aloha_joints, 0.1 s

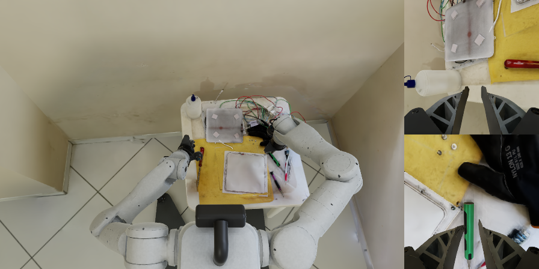R joints 5 -46 -42 -75 91 53 11, 458 -300 55, 0 0 -100, 52 -85 0, 23. L joints 77 -48 -52 -121 44 38 -49, 456 93 150, 69 -25 -68, -70 2 -72, 21. Camera -14 34 1295, 41 1 -91, 1 -100 -1
[1.340, -0.836, -0.913, -2.111, 0.763, 0.665, -0.856, 0.25, 0.082, -0.799, -0.726, -1.305, 1.587, 0.931, 0.196, 0.28]

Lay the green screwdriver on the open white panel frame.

[1.437, -0.671, -1.081, -2.229, 0.636, 0.631, -0.862, 0.26, 0.082, -0.799, -0.726, -1.305, 1.587, 0.931, 0.196, 0.27]
